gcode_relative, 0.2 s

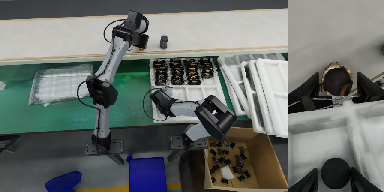R 262 -131 37, 67 -16 -72, -22 -98 1, 46. L 485 -1 305, 62 -30 -73, -43 -90 0, 53. Camera -190 24 918, 48 -3 -88, -6 -100 0

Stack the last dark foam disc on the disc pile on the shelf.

T1 G91 G1 X-0.4 Y1.2 Z0.6 A0.1 B-0.4 C0.4 S40.9
T2 G91 G1 X-5.0 Y2.5 Z2.8 A0.3 B-0.1 C0.0 S57.6
